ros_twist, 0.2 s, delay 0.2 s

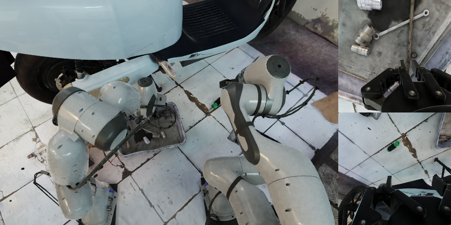R 355 -357 398, 49 2 -87, 0 100 3, 89. L 421 13 50, 3 -5 -100, 81 59 -1, 23. Camera -180 -39 1113, 51 -3 -86, -7 -100 0

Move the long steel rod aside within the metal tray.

right_twist: {linear: {x: 0.026, y: -0.005, z: -0.037}, angular: {x: 0.02, y: 0.08, z: -0.12}}
right_gripper: {position: 0.089}
left_twist: {linear: {x: -0.002, y: -0.001, z: -0.010}, angular: {x: 0.00, y: 0.00, z: 0.00}}
left_gripper: {position: 0.022}
